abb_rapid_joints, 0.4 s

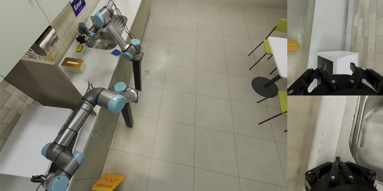R joints 73 -51 96 -160 -83 -117, 760 -359 21, 43 0 -90, -88 -21 -42, 0. L joints 167 -53 57 -112 -131 154, 222 1077 318, 69 7 -72, 71 9 69, 88. Camera -353 928 1293, 10 -47 -87, -98 -21 0
T_ROB_R: MoveAbsJ [73.3,-51.2,96.5,-159.8,-82.5,-117.1], vmax, fine, tool0;
T_ROB_R: g_MoveTo 0.4;
T_ROB_L: MoveAbsJ [167.0,-52.8,57.2,-111.5,-131.0,153.6], vmax, fine, tool0;
T_ROB_L: g_MoveTo 87.6;

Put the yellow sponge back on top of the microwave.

T_ROB_R: MoveAbsJ [75.4,-51.3,95.3,-156.5,-82.3,-120.2], vmax, fine, tool0;
T_ROB_R: g_MoveTo 0.3;
